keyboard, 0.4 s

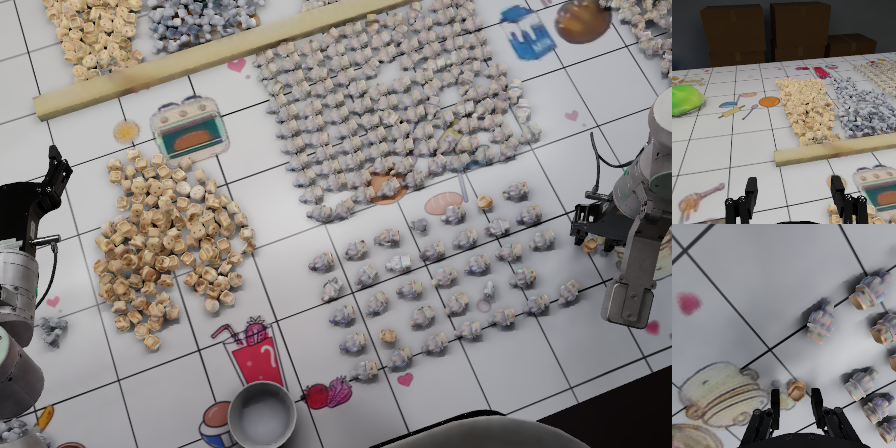R 330 852 309, 1 100 0, -97 0 24, 30. L -353 721 349, -18 27 95, 98 -1 19, 70. Camera 877, 0 93 36, 100 0 0

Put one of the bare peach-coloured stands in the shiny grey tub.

R> f5 x1
